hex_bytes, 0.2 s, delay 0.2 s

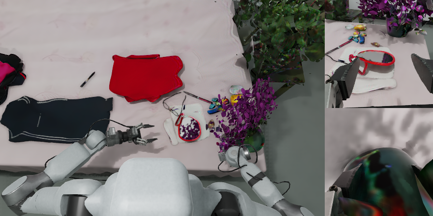R 447 1313 235, 32 86 39, -37 -26 89, 67. L -20 1153 264, 93 30 20, 24 -10 -97, 67. Camera 1354, 2 94 33, 100 -2 0

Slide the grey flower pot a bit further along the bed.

8538197A78007FE80257080080080080080080056D
